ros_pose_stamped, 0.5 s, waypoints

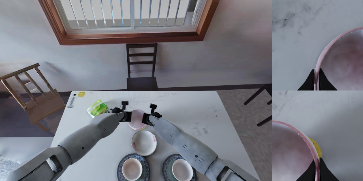R 591 -20 78, 45 12 -89, -17 -96 -21, 6. L 611 119 75, 38 -25 -89, -16 -97 20, 7. Base. Camera 157 60 941, 63 0 -78, 0 -100 0
right_pose: {position: {x: 0.5911, y: -0.0203, z: 0.0776}, orientation: {x: -0.966, y: 0.106, z: -0.221, w: 0.085}}
right_gripper: {position: 0.0059}
left_pose: {position: {x: 0.6114, y: 0.1189, z: 0.0754}, orientation: {x: 0.970, y: -0.060, z: 0.205, w: 0.117}}
left_gripper: {position: 0.0068}
base: {forward: 0.0000, left: 0.0000, turn_left: 0.000}

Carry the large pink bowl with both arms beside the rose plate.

right_pose: {position: {x: 0.5921, y: -0.0222, z: 0.0689}, orientation: {x: -0.966, y: 0.106, z: -0.223, w: 0.082}}
right_gripper: {position: 0.0000}
left_pose: {position: {x: 0.6131, y: 0.1177, z: 0.0665}, orientation: {x: 0.970, y: -0.063, z: 0.207, w: 0.114}}
left_gripper: {position: 0.0000}
base: {forward: -0.0001, left: 0.0000, turn_left: 0.001}
